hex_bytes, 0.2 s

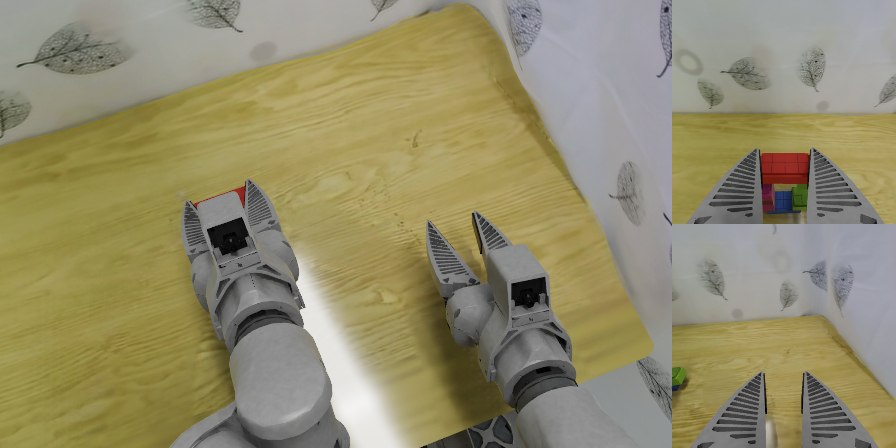R 143 709 266, -17 53 83, 98 0 21, 48. L -133 676 287, -30 58 76, 93 0 37, 63. Camera 831, 0 93 36, 100 0 0

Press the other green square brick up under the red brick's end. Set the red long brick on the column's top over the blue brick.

80080080080080080096D7647C386A8538047CCD09
